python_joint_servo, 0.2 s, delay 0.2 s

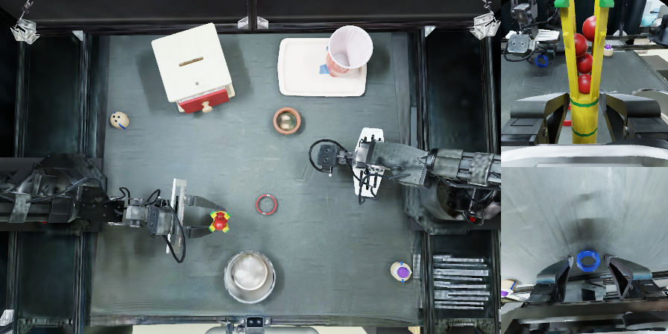R joints -18 -3 50 -2 54 -7, 65 -284 18, -2 -20 -98, 99 -15 1, 61. L joints -10 0 64 -6 -56 3, -52 68 133, -10 -98 -17, -100 10 0, 29. Camera 3 -6 849, 8 1 -100, 0 -100 -1
right.servo_j([-0.306, -0.051, 0.880, -0.034, 0.938, -0.115])
right.gripper.move(0.061)
left.servo_j([-0.181, 0.007, 1.111, -0.108, -0.974, 0.052])
left.gripper.move(0.029)

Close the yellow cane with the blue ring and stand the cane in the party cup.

right.servo_j([-0.296, -0.057, 0.886, -0.037, 0.936, -0.111])
right.gripper.move(0.063)
left.gripper.move(0.000)
